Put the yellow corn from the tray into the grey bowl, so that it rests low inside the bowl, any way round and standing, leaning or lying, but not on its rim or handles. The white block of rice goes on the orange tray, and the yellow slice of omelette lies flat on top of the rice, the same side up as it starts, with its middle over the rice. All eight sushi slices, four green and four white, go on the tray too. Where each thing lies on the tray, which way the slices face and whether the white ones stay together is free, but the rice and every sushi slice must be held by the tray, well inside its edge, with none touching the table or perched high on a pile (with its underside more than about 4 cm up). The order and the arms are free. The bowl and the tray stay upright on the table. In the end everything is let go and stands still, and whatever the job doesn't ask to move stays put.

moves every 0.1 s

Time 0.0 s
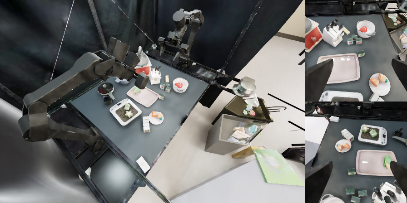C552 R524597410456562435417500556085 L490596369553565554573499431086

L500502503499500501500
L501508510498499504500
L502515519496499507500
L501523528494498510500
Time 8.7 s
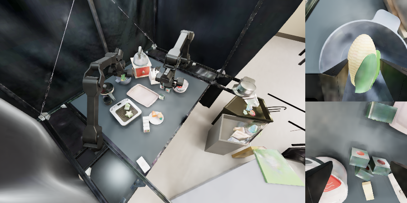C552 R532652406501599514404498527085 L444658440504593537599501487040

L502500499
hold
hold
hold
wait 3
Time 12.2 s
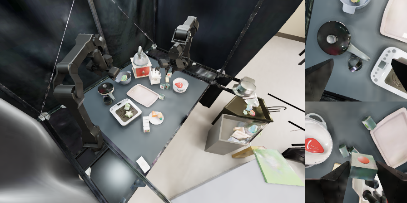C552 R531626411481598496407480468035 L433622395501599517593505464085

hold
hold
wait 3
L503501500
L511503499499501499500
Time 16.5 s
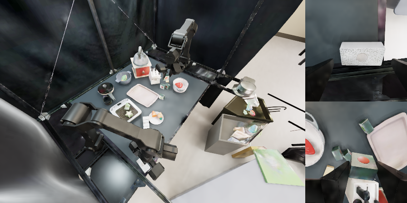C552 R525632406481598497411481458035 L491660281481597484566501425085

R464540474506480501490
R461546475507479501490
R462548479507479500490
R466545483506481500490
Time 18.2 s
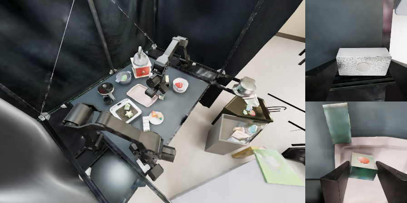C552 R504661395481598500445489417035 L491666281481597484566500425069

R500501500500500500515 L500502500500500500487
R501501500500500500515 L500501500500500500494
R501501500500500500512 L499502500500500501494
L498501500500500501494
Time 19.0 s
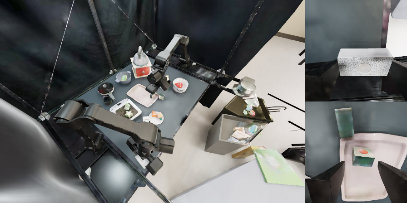C552 R507652396479598500446489417048 L490654286487597482572496430065

R529472511503498508493 L499458537498484489500
R528471512503499508493 L497458537499484489500
R528471513503499507500 L497458537499484489500
R527471513503499507505 L497458537499485489500
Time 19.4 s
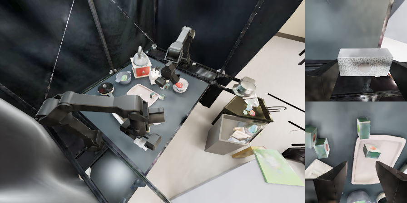C552 R518640400469595504449487415042 L490637301506598479584484449065

R527471513503499508500 L498458537499485489500
R528471512503499508500 L497457537498484489500
R517483508502499505500 L498474522499490493500
R505494502 L499491507500497498500
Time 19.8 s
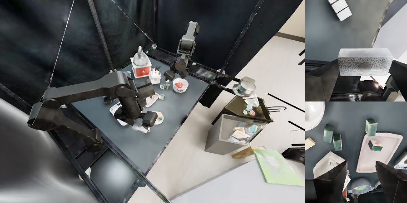C552 R527630404461592506451485414042 L489624312521596480589473464065

hold
hold
hold
hold
R497508504501501499500
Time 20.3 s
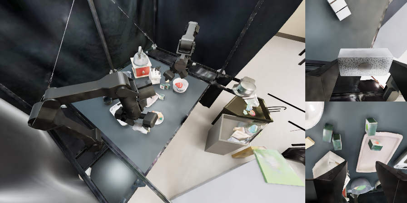C552 R527631404461592506451485414042 L489624312521596480589473463065

R490527514504504498500
R485547528507507496500
R485558538509508495500
R489554540508508495500
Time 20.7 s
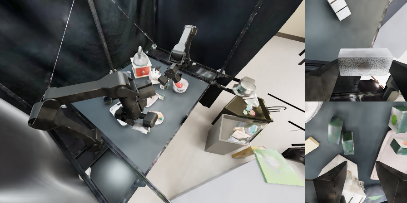C552 R522646414466592516444494417042 L489624312521596480589473463065

R495537529505505496500
R499515513502502498500
R500503502
hold
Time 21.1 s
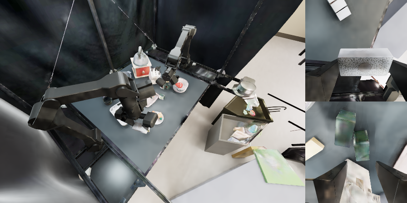C552 R521656421470593522441500420042 L489624312521596480589473463065

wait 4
L502500505499497500500
L508501518498488502500
L514501537497477503500
L517503556495466505500
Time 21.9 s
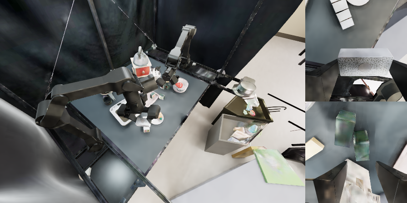C552 R521656421470593522441500420042 L493625322522596481596475484065

L515507574493458506500
L508511587492453506500
L496516597492449506500
L482520600491448506500
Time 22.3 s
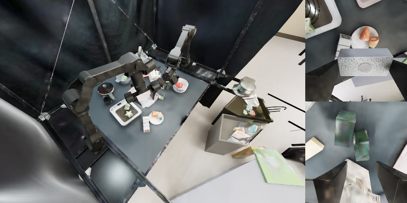C552 R521656421470593522441500420042 L494631358524596487586486550065

L470524596491450505500
L461525586492455504500
L459524571493461503500
L463520553494470502500
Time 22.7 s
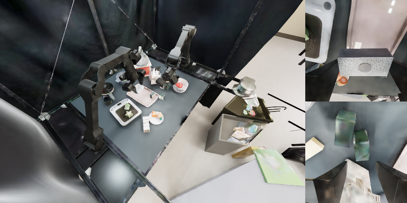C552 R521656421470593522441500420042 L479641390524597491542498591065

L477513530496483501500
L491505512499493500500
L498500502
hold
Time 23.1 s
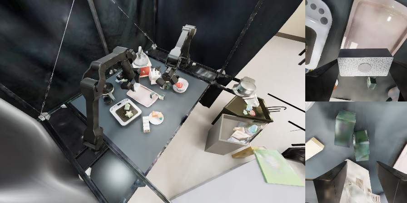C552 R521656421470593522441500420042 L474643396524597492532500595065

hold
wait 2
L502505501
L504510502
L504512502
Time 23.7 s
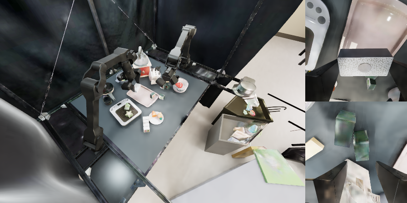C552 R521656421470593522441500420042 L475645396524597492532499595065

L504513502
L505512503
L505512503
L505512503
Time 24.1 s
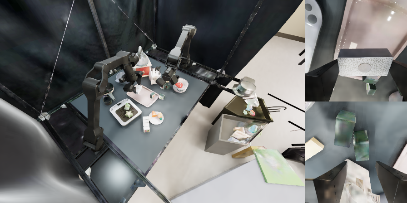C552 R521656421470593522441500420042 L477650397524597492532500595065

L504512503
R500502499500497500500 L504512502
R501504498500495500500 L505512502
R500505498500494501500 L505512503
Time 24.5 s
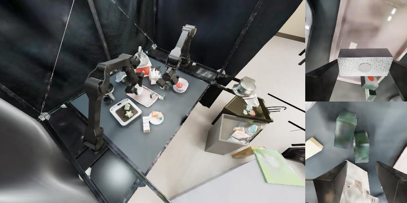C552 R521657421469593521444500417042 L479655398524597492532500595065

R500506498500494500500 L505512502
R500506499500496500500 L504512502
R500507500 L504512503
R501507500500499500500 L504513503
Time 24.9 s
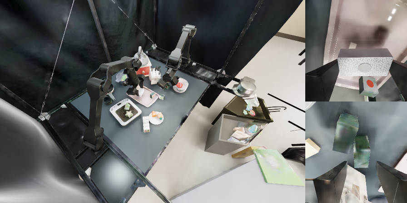C552 R521659420468593519448500415042 L480659398524597492532500595065

R500507500 L504512503
R500507500501498500500 L504512502
R499506500 L503512502
R500506500500499500470 L501509501
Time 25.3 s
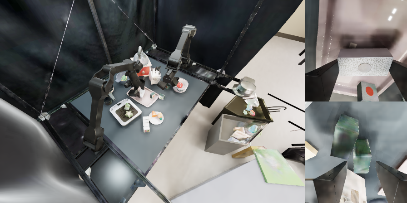C552 R521661420467593519450500414035 L482664399524597492532500595065

R500505500500499500470 L500505500
R500503500500500500484 L499503500499500500516
R500502501500500500495 L500501500500500500516
R500502501500500500495 L500501500500500500511
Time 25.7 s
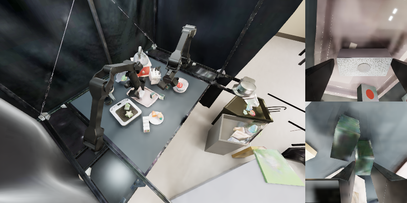C552 R521662420467593518450499413018 L482665399524597492532500595082

R500501501500500500495
R502489497501497500505 L500487497501501500500
R504477493501494500500 L501474492501503500500
R506468485500489501500 L503468475502510502500
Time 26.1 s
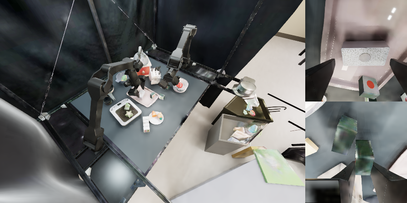C552 R522656418466592517455500411018 L482659397524597492535499594081

R508468480499485501500 L505469459503516503500
R509468477499482502500 L507470451504519503470
R510469477500482502500 L506469452505519503470
R509469478500483502500 L506469452504519503484
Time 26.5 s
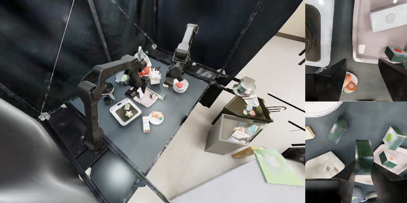C552 R526644409461592507477498403018 L485646378518598492558496582048

R509468478500483502500 L505470452504519503505
R505480487500490501500 L503482471503511502500
R502494496500496500500 L501494491501503501500
L499501501
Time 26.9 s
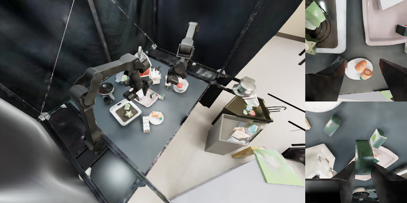C552 R527637405459591502489498401018 L486639369515599492568495573050

hold
hold
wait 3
L503504493501505501500
L512514475503516503500
